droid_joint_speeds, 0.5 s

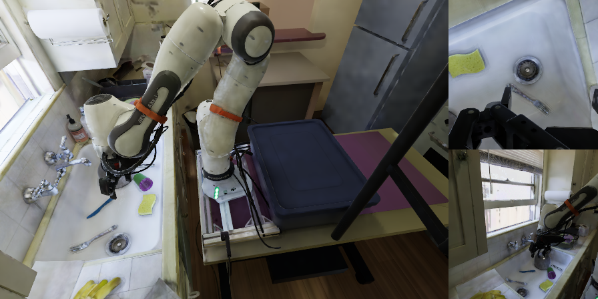R joints 4 -29 10 -166 18 145 20, 349 95 216, 10 13 -99, 35 92 16, 88. Camera 49 618 865, -10 -72 -69, -99 14 0

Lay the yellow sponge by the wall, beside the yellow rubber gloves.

[-0.18, 0.36, -0.01, 0.01, 0.01, 0.27, 0.27, 0.00]
